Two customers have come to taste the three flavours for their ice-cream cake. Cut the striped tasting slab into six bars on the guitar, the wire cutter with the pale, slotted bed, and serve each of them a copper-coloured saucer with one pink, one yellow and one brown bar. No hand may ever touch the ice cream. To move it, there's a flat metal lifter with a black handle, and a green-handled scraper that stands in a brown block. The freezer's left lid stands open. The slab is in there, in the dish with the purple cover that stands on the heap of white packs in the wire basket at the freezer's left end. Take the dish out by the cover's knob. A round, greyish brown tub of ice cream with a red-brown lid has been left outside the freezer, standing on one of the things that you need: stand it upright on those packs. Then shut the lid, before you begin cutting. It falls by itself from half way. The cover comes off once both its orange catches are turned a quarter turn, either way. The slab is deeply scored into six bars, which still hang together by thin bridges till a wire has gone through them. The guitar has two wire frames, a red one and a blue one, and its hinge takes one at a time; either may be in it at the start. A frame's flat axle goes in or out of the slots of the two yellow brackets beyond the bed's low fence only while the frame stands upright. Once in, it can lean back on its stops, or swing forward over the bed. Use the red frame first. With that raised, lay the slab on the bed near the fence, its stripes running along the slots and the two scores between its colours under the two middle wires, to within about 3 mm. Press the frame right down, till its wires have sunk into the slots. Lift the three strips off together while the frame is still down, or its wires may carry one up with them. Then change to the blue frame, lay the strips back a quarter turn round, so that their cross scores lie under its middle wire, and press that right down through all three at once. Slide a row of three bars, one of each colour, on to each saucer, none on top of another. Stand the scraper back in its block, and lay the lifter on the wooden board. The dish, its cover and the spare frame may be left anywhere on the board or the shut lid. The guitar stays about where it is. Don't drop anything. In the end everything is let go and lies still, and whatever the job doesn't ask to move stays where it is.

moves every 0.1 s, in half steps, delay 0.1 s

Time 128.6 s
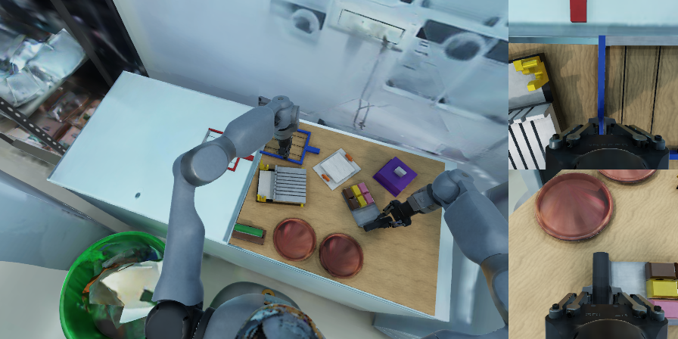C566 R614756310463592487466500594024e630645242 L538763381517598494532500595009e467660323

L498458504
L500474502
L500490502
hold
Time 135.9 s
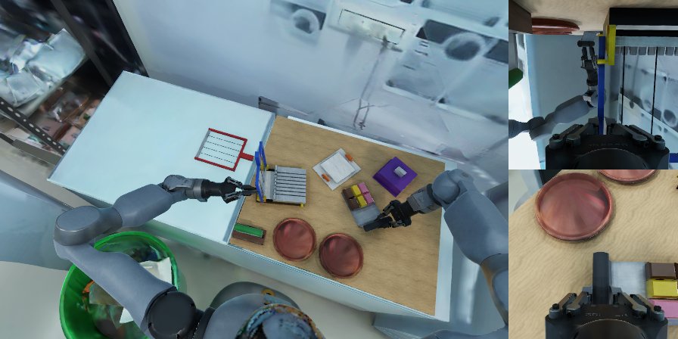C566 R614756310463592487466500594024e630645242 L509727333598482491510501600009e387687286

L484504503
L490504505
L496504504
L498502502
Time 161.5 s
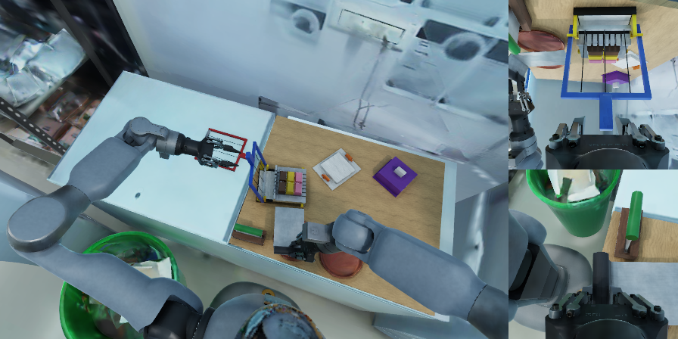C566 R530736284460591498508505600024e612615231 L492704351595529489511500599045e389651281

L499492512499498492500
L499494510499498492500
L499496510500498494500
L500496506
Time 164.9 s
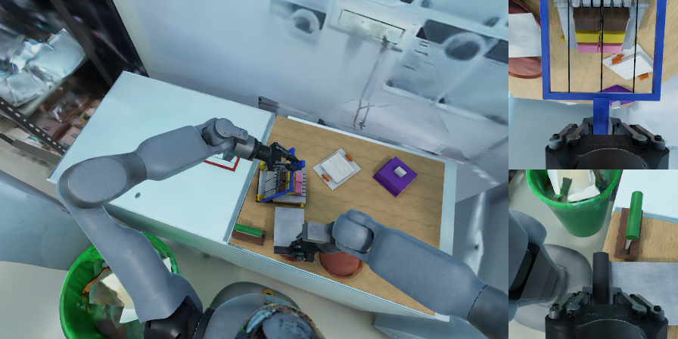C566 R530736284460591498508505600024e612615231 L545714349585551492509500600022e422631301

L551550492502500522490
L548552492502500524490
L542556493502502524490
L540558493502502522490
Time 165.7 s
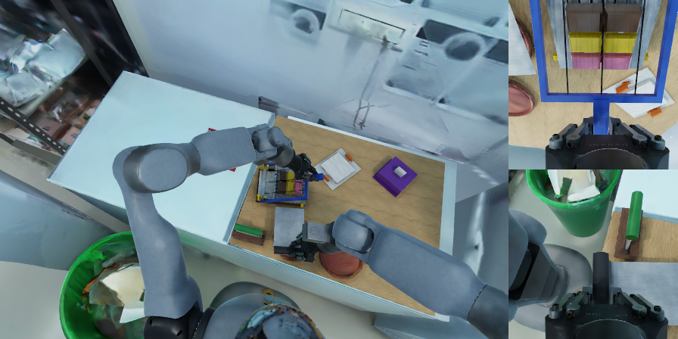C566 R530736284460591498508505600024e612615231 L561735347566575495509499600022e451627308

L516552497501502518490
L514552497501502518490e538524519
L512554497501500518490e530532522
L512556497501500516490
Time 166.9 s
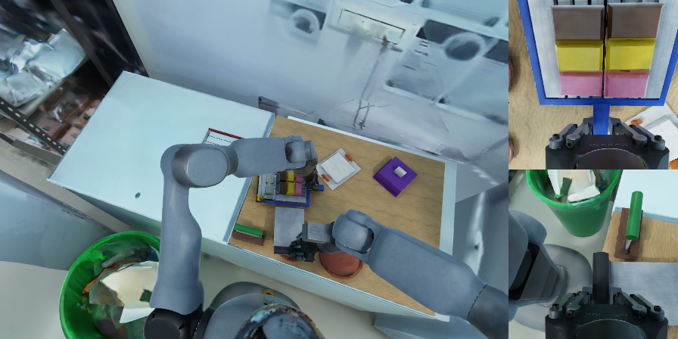C566 R530736284460591498508505600024e612615231 L566759347542590496509500600024e468639315

L500504498500500500518e493510507
L500500502500500500505
L500502500
hold
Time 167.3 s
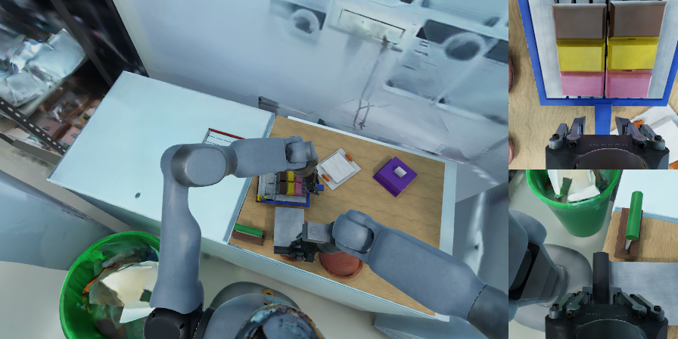C566 R530736284460591498508505600024e612615231 L566759346542591496510500600044e468640316

hold
L490482503
L480464504
L478454506e459482493
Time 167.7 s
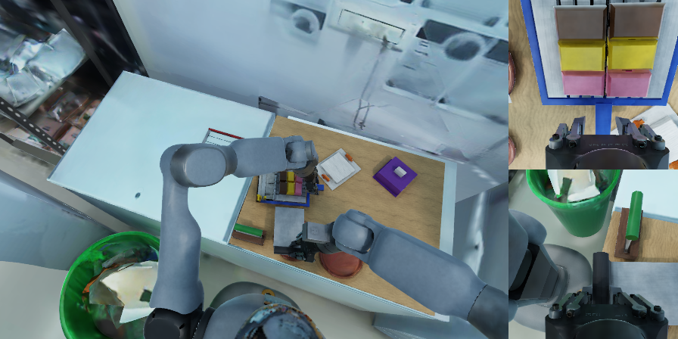C566 R530736284460591498508505600024e612615231 L565757346542591496510500600045e467639316

L476456502e459486493
L490474495
L498490496
L500502496
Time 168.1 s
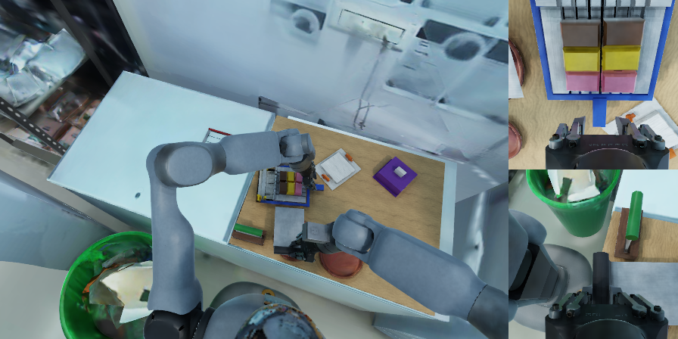C566 R530736284460591498508505600024e612615231 L562750347542591497509499600045e461636314

hold
hold
L475480484
L450458472500504500500
L439456469502506500500
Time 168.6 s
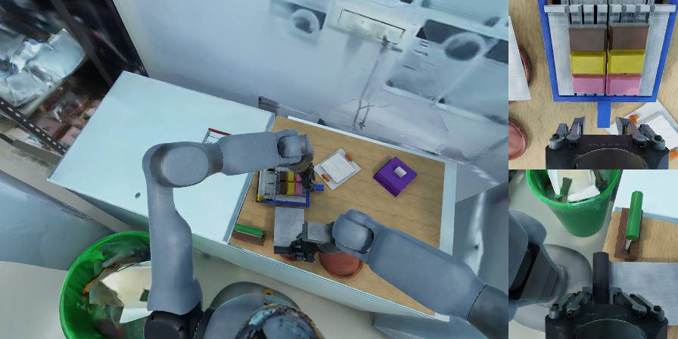C566 R530736284460591498508505600024e612615231 L559747345542591496510500599045e458634313

L441468465
L440480459500506500500
L438484459500506500500
L438490455498506500500e449474468
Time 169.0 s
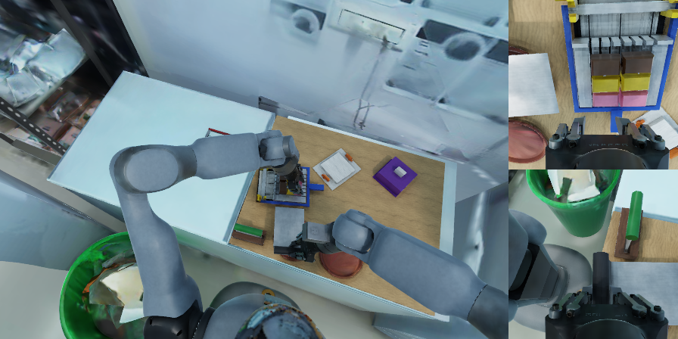C566 R530736284460591498508505600024e612615231 L547741339542591496513498599045e445628307

L440492455e451476466
L438494457500504502500
L440494455500506500500
L442492453500506500500
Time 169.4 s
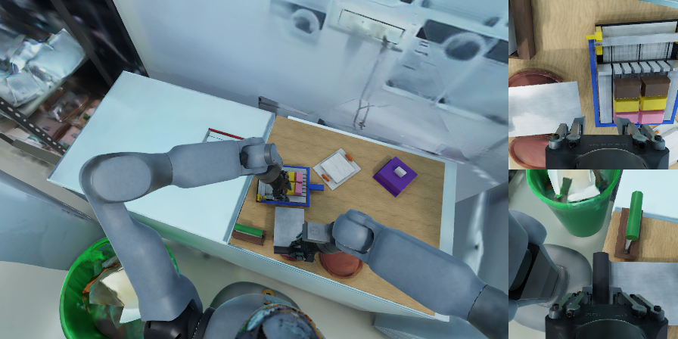C566 R530736284460591498508505600024e612615231 L534739331542591494517499599045e434624301

L440494453500504500500
L442492453500504498500
L442492453498504498500
L442490453498504500500
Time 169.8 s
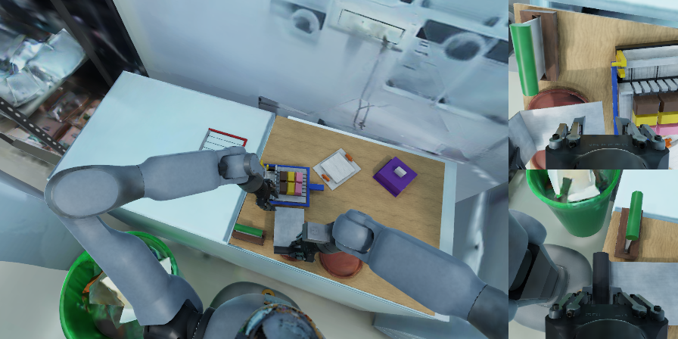C566 R530736284460591498508505600024e612615231 L522737323542590493519499598045e420624293

L444488453500504500500
L444490453500504498500
L442490453498504498500
L467494471
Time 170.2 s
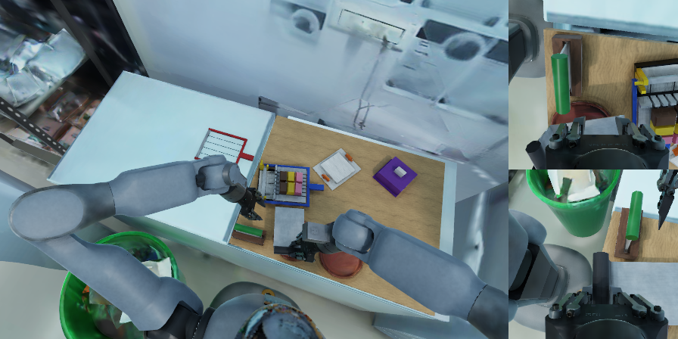C566 R530736284460591498508505600024e612615231 L510735314543590491522499598045e408626283

L474496476500502500500
L464500473500504500500
L465500471
L482498481
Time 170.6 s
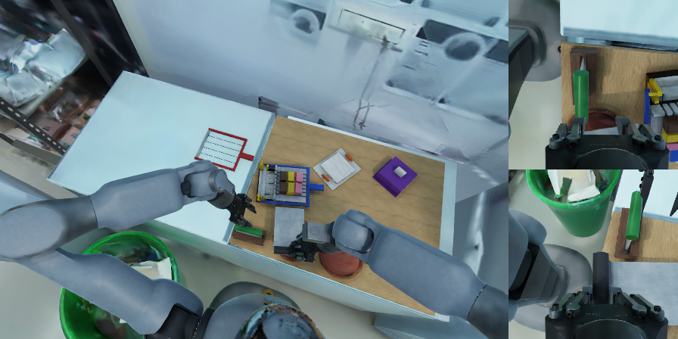C566 R530736284460591498508505600024e612615231 L503735309543590490524499597045e400628277

L485502485
L481506488500502498500
L481506486
L487504489
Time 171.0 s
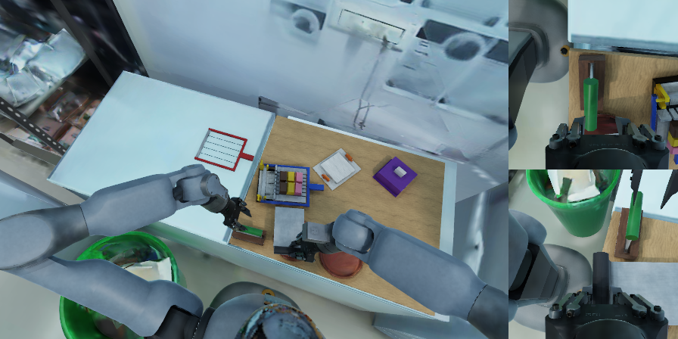C566 R530736284460591498508505600024e612615231 L499735306543590490525499597045e395631273

L491504491
L491504491
L491502491
L491502491
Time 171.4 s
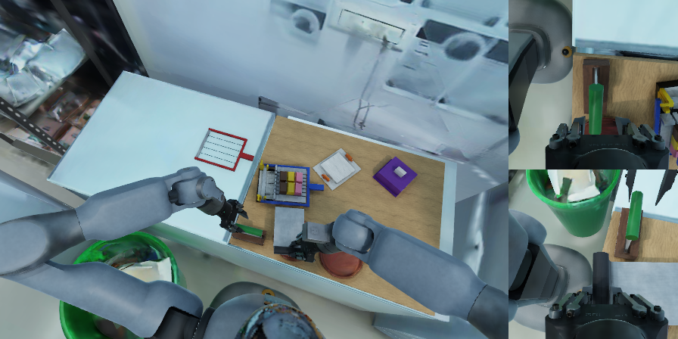C566 R530736284460591498508505600024e612615231 L497736305544589490525499597045e393633270

L491502491
L495502492
L498500496
hold
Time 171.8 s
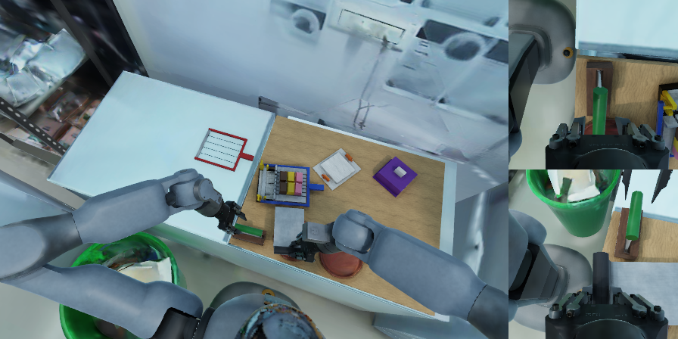C566 R530736284460591498508505600024e612615231 L495736304544589490525499597045e392634269

hold
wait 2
L510520495500504498500
L519540492
L521546490498502500491
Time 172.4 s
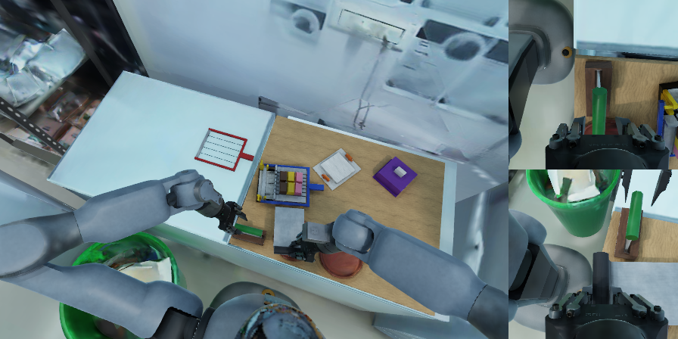C566 R530736284460591498508505600024e612615231 L496739304544589490526499597045e392634271

L519542490498502502491
L511524493500500500493
L503508494500500500462
L502502498500500500463
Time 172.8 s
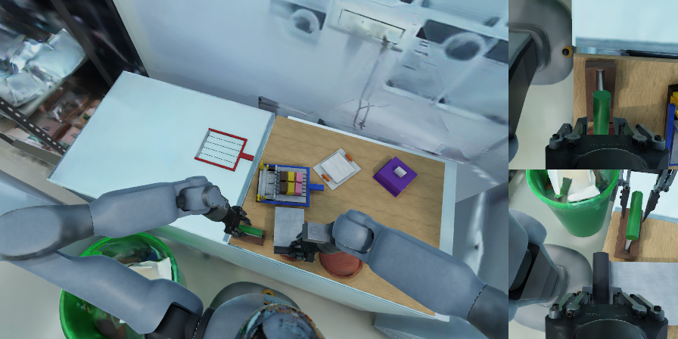C566 R530736284460591498508505600024e612615231 L499745302544589489526499596030e395635277

L500500502500500500476
L500500500500500500478
L500500500500500500478
L500500502500500500478
L500492500
L500482500
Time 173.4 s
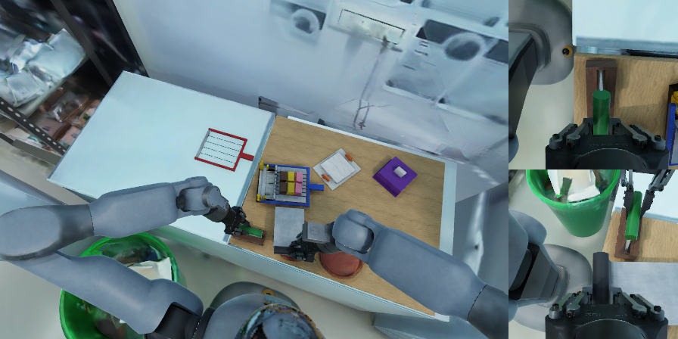C566 R530736284460591498508505600024e612615231 L499745302544589489527499596022e395635277

L500478502
L500478502
L500478504
L500476504
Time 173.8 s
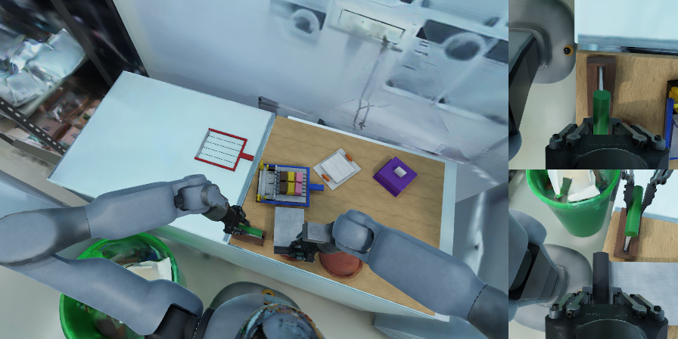C566 R530736284460591498508505600024e612615231 L499741302544589488527499596022e394634274

L500476504
L500476506
L500484506
L502492506
